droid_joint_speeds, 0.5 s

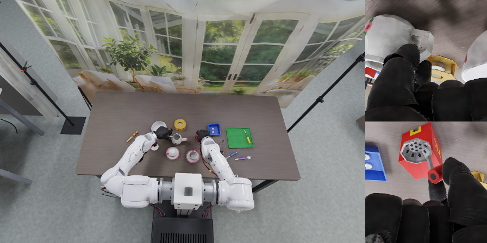R joints -91 -71 62 -108 -75 20 38, 451 -90 105, 15 58 -80, -95 31 4, 9, tips 17 -130 191, 17 -155 186, -3 -123 118, 10 -123 107, 24 -121 99. L joints 72 -51 -47 -77 40 -20 -1, 478 117 59, -10 -69 -72, 99 -14 0, 8, tips -13 131 192, -16 148 189, -28 122 116, -12 121 111, 6 120 103. Camera -155 36 1408, 49 -1 -87, 2 -100 2

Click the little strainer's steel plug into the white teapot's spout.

[0.05, -0.06, -0.10, 0.06, -0.02, -0.04, -0.01, 1.00, 0.000, 0.000, 0.000, 0.000, 0.000, 0.000, 0.000, 0.000, 0.000, 0.000, 0.000, 0.000, 0.000, 0.000, 0.000, 0.00, 0.00, 0.00, 0.00, 0.00, 0.00, 0.00, 1.00, 0.000, 0.000, 0.000, 0.000, 0.000, 0.000, 0.000, 0.000, 0.000, 0.000, 0.000, 0.000, 0.000, 0.000, 0.000]
